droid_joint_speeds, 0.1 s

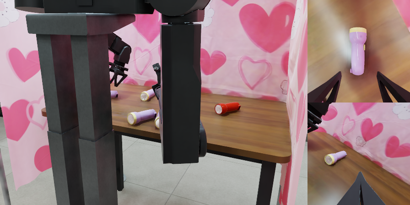R joints -1 1 27 -97 24 0 10, 443 4 117, 92 39 -3, 37 -83 43, 0. L joints 82 -31 -121 54 -81 9 79, 510 314 76, -29 21 -93, 54 84 2, 70. Camera -569 -399 377, 87 40 -30, 42 -91 0

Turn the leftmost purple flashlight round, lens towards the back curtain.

[0.00, 0.00, 0.00, 0.01, 0.00, 0.00, 0.00, 1.00, 0.01, -0.01, 0.00, 0.03, -0.01, -0.02, 0.01, 0.30]
